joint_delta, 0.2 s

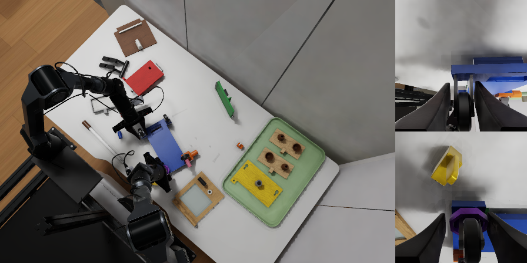R joints 60 110 -48 -33 34 -74, 197 -75 33, 27 -8 -96, 29 96 0, 50. L joints -14 122 -53 -62 52 -33, 250 89 39, -24 -67 -70, 94 -34 1, 29. Camera 204 -239 1191, 16 14 -98, 64 -77 0

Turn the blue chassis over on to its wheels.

R502493500502501500501 L504497500501506500501
